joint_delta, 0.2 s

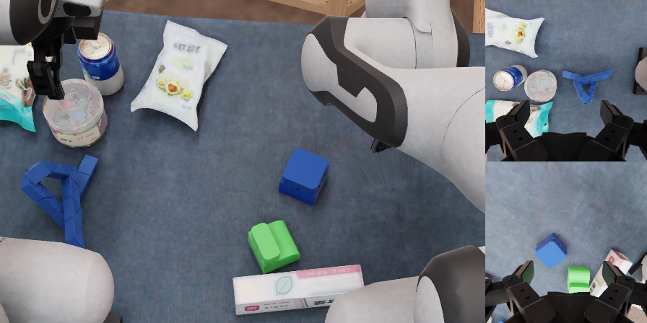R joints 14 -28 -3 -159 4 126 20, 326 -173 216, -10 6 -99, -83 -56 5, 85. L joints -1 -40 1 -154 0 113 45, 326 249 308, -2 -1 -100, -100 -1 2, 85. Camera -250 -51 1238, 44 4 -90, 9 -100 0

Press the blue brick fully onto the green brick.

R557597483504533568373500
